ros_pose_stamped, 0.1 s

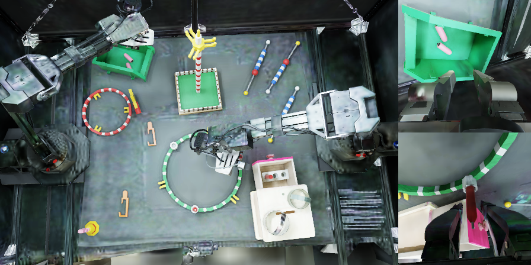R -38 -120 69, -15 -40 -91, 94 -34 0, 24. L 331 244 132, 27 40 -87, -1 91 42, 25. Camera -165 19 1052, 21 -1 -98, -4 -100 0
right_pose: {position: {x: -0.0382, y: -0.1201, z: 0.0693}, orientation: {x: 0.800, y: 0.560, z: -0.179, w: 0.123}}
right_gripper: {position: 0.0236}
left_pose: {position: {x: 0.3309, y: 0.2436, z: 0.1319}, orientation: {x: 0.023, y: 0.968, z: 0.212, w: 0.134}}
left_gripper: {position: 0.0252}

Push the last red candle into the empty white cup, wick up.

right_pose: {position: {x: -0.0364, y: -0.1128, z: 0.0863}, orientation: {x: 0.800, y: 0.560, z: -0.178, w: 0.122}}
right_gripper: {position: 0.0252}
left_pose: {position: {x: 0.3308, y: 0.2436, z: 0.1318}, orientation: {x: 0.023, y: 0.968, z: 0.212, w: 0.134}}
left_gripper: {position: 0.0259}
